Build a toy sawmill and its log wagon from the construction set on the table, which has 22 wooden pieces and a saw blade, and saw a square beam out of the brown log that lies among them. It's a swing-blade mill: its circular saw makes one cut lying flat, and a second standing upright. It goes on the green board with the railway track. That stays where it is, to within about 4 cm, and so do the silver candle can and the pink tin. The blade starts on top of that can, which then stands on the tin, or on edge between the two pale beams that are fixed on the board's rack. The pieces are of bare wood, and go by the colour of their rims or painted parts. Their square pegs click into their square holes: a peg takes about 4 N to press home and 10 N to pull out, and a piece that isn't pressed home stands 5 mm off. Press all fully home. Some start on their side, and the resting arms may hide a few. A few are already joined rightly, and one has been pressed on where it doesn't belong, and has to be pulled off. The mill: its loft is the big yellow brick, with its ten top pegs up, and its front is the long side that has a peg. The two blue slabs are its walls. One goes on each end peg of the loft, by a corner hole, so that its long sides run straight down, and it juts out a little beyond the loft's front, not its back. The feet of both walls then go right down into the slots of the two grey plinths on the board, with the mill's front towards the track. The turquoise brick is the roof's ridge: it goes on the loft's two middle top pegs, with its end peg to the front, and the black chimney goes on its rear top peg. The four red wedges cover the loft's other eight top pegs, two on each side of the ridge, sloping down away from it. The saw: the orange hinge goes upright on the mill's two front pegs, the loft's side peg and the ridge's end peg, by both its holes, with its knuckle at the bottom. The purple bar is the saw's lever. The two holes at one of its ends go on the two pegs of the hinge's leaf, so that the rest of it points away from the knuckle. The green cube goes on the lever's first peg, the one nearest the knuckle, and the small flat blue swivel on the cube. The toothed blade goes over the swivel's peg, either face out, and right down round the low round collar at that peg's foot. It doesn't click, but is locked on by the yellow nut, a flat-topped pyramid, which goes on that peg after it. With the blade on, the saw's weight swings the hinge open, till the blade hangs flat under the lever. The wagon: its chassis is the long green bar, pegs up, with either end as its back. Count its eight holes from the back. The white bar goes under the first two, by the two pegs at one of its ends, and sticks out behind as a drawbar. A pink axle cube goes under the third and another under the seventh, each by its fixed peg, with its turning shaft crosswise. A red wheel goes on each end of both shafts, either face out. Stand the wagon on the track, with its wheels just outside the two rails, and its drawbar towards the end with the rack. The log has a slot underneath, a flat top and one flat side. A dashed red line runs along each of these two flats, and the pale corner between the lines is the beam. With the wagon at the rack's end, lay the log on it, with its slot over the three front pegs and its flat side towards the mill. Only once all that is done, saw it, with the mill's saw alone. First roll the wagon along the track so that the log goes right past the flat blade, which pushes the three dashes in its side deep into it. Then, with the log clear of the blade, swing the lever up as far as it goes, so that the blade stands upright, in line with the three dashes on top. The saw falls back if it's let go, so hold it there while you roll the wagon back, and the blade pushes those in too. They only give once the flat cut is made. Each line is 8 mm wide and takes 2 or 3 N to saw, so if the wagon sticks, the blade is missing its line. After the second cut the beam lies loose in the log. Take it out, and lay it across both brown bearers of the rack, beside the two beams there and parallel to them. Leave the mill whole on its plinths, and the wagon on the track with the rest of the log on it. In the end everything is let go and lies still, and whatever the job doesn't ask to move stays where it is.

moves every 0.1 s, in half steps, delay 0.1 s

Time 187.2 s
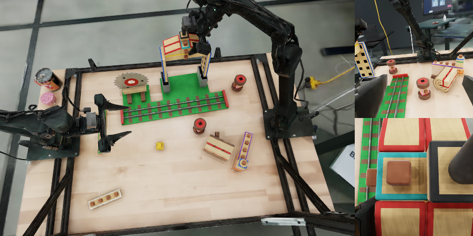C569 R507661389453588493486501599063 L459654312598508517515515402076

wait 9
R498510500
R498520504
R498526502
R500522500
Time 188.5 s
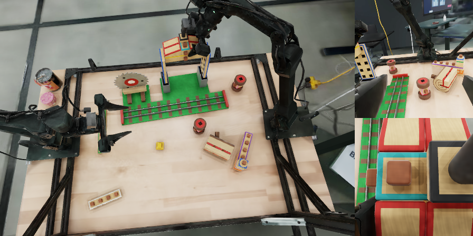C569 R507664389453588492486501599063 L459654312598508517515515402076

R500522500
R500526500
R500528500
R500528500
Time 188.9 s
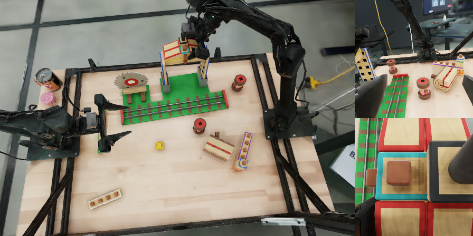C569 R507668388453588492486501599063 L459654312598508517515515402076

R500522500
R500516500
R502514500
R500512500
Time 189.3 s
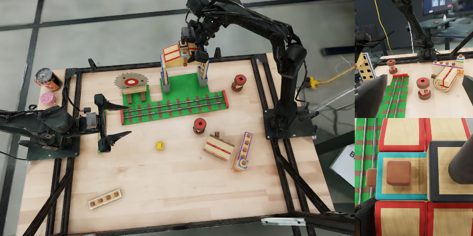C569 R507673388453588492486501599063 L459654312598508517515515402076

R500510500
R502508500
R502508500
R500510498
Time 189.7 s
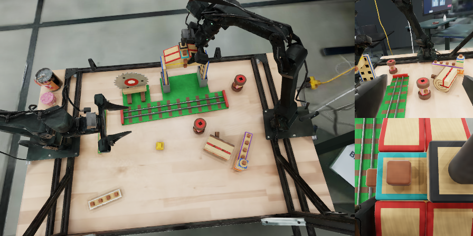C569 R507675388453588492486501599063 L459654312598508517515515402076

R500510498
R500510498
R502508500
R502508500
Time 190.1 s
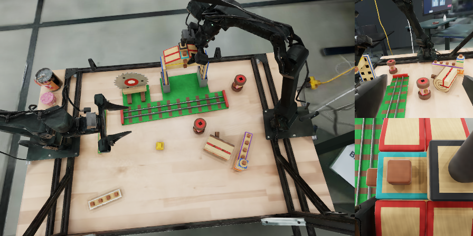C569 R506675388452587492485500599063 L459654312598508517515515402076

R502506498
R502506500
R502506500
R502506500
R500504500
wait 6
R502502500500500498515 L509508533498500502500
R500500498500498500515 L516510564496500504500
R500502500500498500513 L524516599493500507500
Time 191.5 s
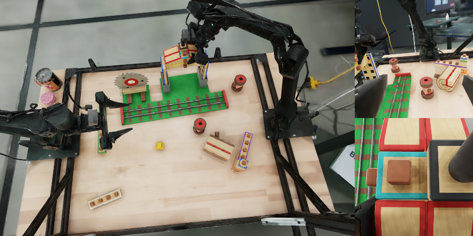C569 R507676388453588492486501599069 L460655317598509518516514402076

R498496502 L529518615491502507500
R510470503 L531520634491500507500
R522452504500502504500 L533522634491502509500
R536428504500502502463 L532522640491500509500
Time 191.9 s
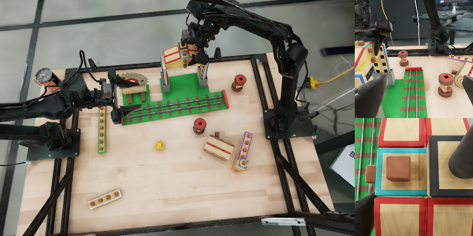C569 R508674388453588492485501599076 L465659340597516516515507401076

R546414505500500502463 L534522638493500509500
R524432444502486500474 L534522638493500507500
R499454389502476502477 L534522638491500507500
R500500500500500500477 L500500500500500500500
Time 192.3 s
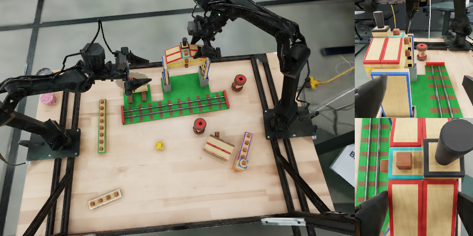C569 R512667388454589491486503599063 L472664368596522516516502401076

R500500500500500500477 L500500500500500500500
R493498493493498505490 L505510511
R491470491511492507490 L503502532
R496488500508496503490
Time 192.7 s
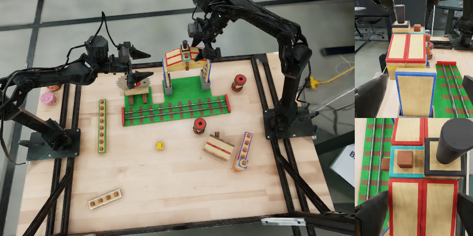C569 R513667385456589488485506599063 L473665372596523516516501401076

R496490498502496504490
R496490498
R496488498
R496488498
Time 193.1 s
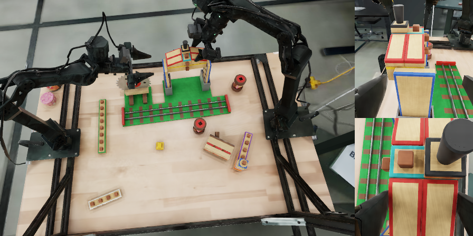C569 R513667385456589488485505599062 L473665372596523516516501401076

R496490498
R500496498504496502490
R506502499508496501490
R504502498
hold
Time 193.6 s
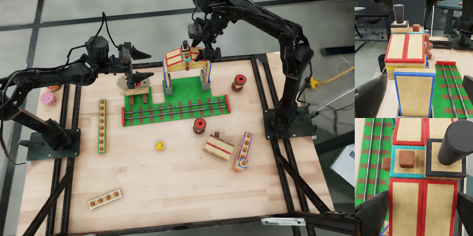C569 R513667385455589490483503599063 L473665372596523516516501401076

R502500498500500500518
R502500498500500500518
R502500498500500500514
R502510502
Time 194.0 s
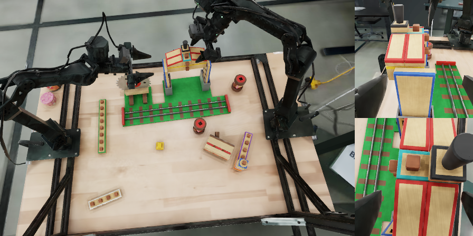C569 R513664384453588491480500598078 L473665372596523516516501401076

R502510504
R500506500
hold
hold
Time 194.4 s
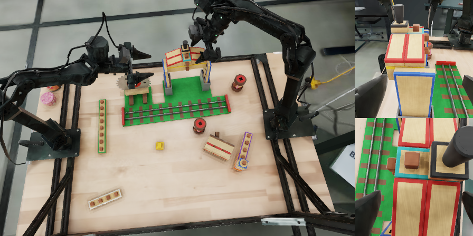C569 R513666384454588490481501598079 L473665372596523516516501401076

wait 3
R502488500
R508478501
R512460501
R514452501
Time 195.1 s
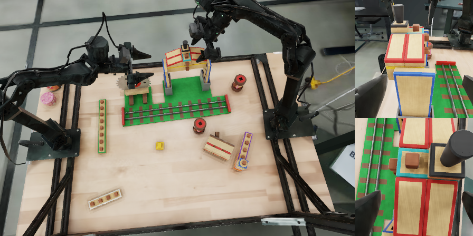C569 R514663384454588490482501598079 L473665372596523516516501401076

R514448501
R514450501
R508470501
R502490498
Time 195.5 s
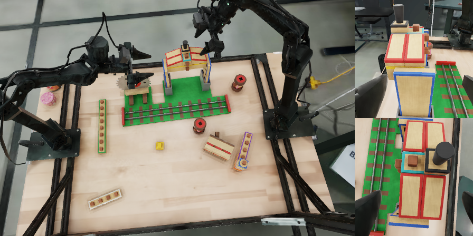C569 R517654385454588491482501598079 L473665372596523516516501401076

hold
hold
hold
hold
R507508511500500500460
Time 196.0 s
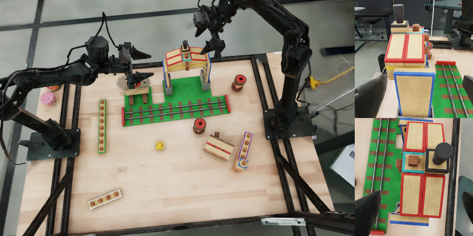C569 R517653385454588490482501598079 L473665372596523516516501401076

R512516519500500500460
R514518523500500500460
R514518523500500500460
R507512515500500500465
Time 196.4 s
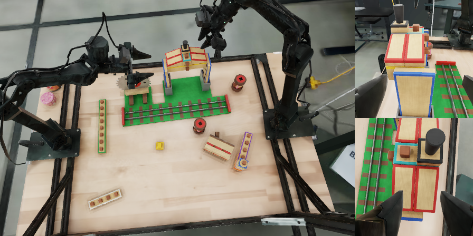C569 R519656388454588490482501598035 L473665372596523516516501401076

R504504504500500500480
R500516500
R500530500
R498538502
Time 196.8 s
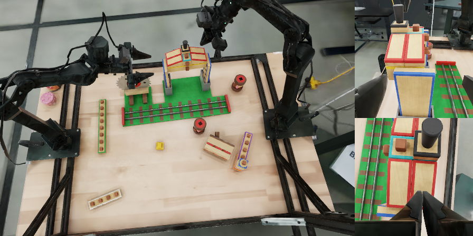C569 R520659389454588490481501598000 L473665372596523516516501401076

R500532500
R500518500
R502512498
R502514498
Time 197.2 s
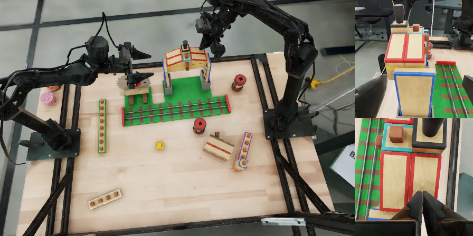C569 R519665389454588490481501598000 L473665372596523516516501401076

R504514498
R506510497
R506506497
R504506498498500498500
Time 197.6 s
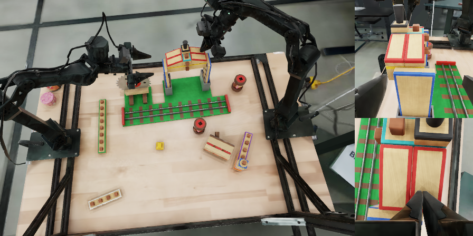C569 R520667389454588490482501598000 L473665372596523516516501401076

R504510500
R502510500498500496500
R502512500
R504510500
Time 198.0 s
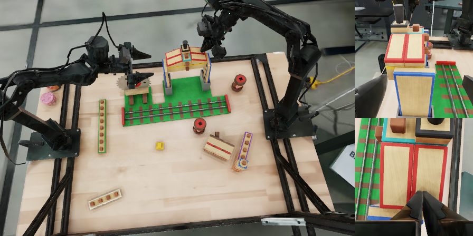C569 R521667389454588490482502598000 L473665372596523516516501401076

R502508500
R502508500
R502508500
R502508500
R502510500
R502508500
R502508500
R502510500
R502508500
R502508500
R502510500
R502508500
R502510500
R502508498
R502508500
R502508498
R502508498
R502510500
R502510500
R504512500498502496500
R506516503499502494500
R506516503499502494500
R506518503497500494500
